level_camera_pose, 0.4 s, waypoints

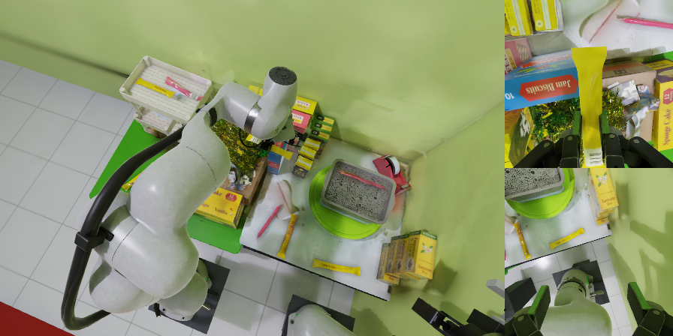R 386 627 -94, 15 97 21, 82 0 -57, 91. L 62 858 413, -3 100 -6, -47 -7 -88, 23. Camera 1134, 0 93 36, 100 0 0
R596657227515597521582500443091 L516715353497600494453493412023

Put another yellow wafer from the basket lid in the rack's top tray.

L479708371496600491454490412023
